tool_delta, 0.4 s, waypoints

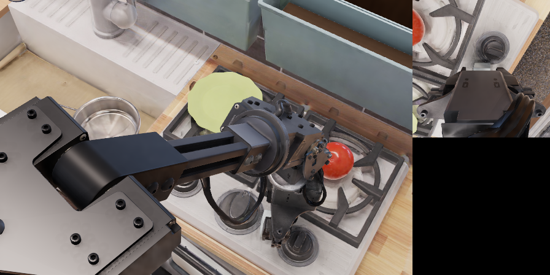R 78 561 255, 0 100 -2, -16 -2 -99, 41. Camera 600, 0 84 54, 100 0 0

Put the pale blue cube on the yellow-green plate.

R497497517501499501494
